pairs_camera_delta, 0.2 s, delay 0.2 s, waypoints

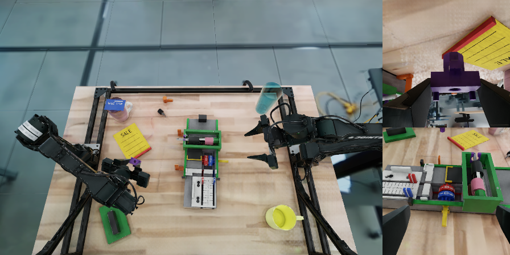R 210 67 786, -85 24 48, -2 -91 42, 81. L -228 141 862, 24 -30 92, -94 -32 14, 41. Camera 937, -1 -42 -91

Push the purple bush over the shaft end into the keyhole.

R: position x=+0 y=+0 z=+1 rotation rx=+0.1 ry=+0.0 rz=+0.1 grip=+1 | L: position x=+3 y=+0 z=+11 rotation rx=-7.4 ry=-0.4 rz=-8.8 grip=-41
